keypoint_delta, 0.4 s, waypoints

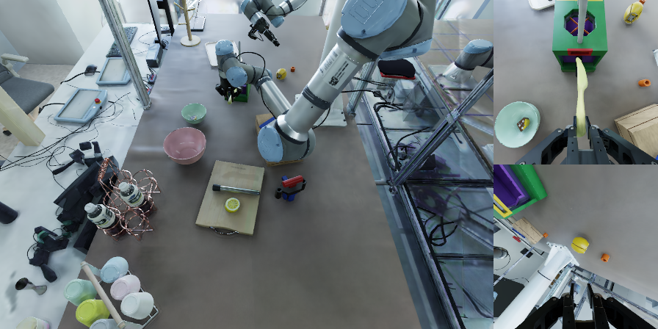R 192 829 1525, 63 44 -65, 41 52 75, 29. L -78 858 1041, 3 99 17, 99 0 -15, 21. Camera 1000, 1 81 59, 100 -1 0

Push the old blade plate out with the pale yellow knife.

R486513527420438451472420423 L500500500480500503520500497
